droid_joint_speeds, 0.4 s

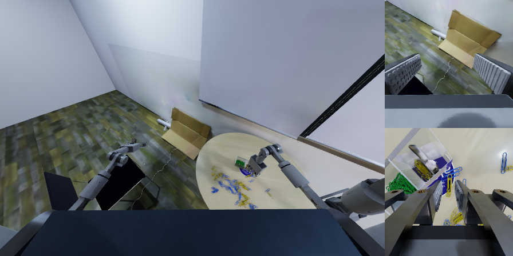R joints -92 82 92 -95 15 88 81, 412 -463 70, 7 -18 -98, -93 -37 1, 22. L joints 74 103 -93 -80 8 42 -19, 615 426 184, 76 -3 -65, -1 -100 3, 81. Torso joints 307. Base. Camera 59 -2 904, 71 0 -70, -1 -100 -1

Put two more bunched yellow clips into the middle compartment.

[0.03, 0.09, -0.01, 0.32, -0.05, -0.27, 0.01, 0.70, 0.00, 0.00, 0.00, 0.00, 0.00, 0.00, 0.00, 0.00, 0.000, 0.000, 0.000, 0.000]
